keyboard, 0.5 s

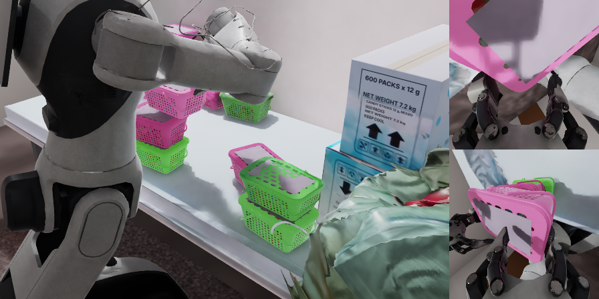R -105 518 1348, -43 81 40, 59 59 -55, 61. L -259 518 1394, 18 90 -39, 33 -43 -84, 83. Camera 833, -1 49 87, 100 1 0

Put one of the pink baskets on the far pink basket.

R> d57 f5 s31 e5 x2 L> d61 f4 s19 e5 x3
